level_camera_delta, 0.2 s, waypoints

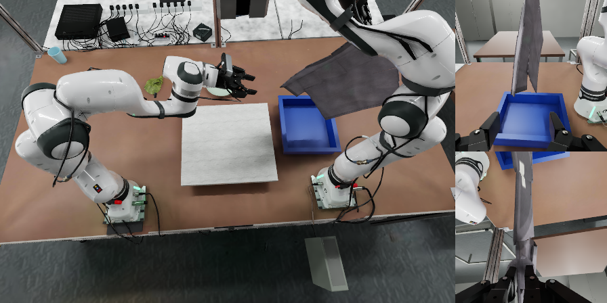R 438 526 624, 68 72 -11, 16 0 99, 12. L 105 778 608, 93 37 6, 6 0 -100, 64. Camera 1193, 0 93 38, 100 0 0

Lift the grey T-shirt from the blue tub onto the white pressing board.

R501500500499500500488 L500500500500500500500
